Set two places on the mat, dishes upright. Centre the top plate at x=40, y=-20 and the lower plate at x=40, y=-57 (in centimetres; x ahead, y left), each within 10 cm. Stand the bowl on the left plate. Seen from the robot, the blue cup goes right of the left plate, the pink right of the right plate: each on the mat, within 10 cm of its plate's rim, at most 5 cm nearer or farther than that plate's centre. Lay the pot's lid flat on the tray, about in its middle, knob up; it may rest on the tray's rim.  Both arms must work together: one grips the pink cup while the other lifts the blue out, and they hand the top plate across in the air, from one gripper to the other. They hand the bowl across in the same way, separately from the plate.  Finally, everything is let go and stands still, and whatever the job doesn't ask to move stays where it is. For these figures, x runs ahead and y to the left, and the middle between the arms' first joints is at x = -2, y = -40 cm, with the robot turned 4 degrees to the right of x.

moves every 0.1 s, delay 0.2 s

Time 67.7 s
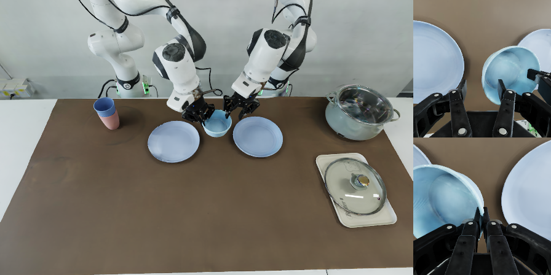C554 R499691406525597502404525490003e412588493 L528684409476597499404476490052e591586515

L495511495
L495511495501500501500
L494511495
L494511495
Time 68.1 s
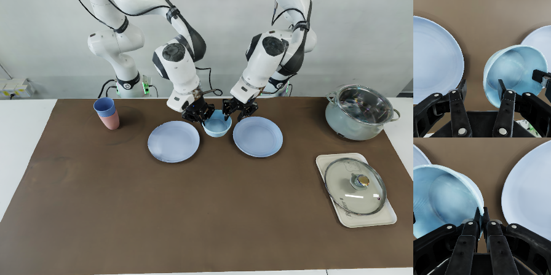C554 R499691406525597502404525490003e412588493 L527688410476597502404476489052e591586512

L494511495500500501500
L495509495
L496506495
L497503495
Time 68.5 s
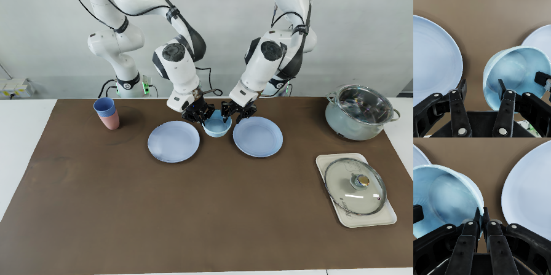C554 R499691406525597502404525490003e412588493 L526691409475597503404476489052e591586509

L497502495
L497501496
L498501497500500500460
L498501497500500500460
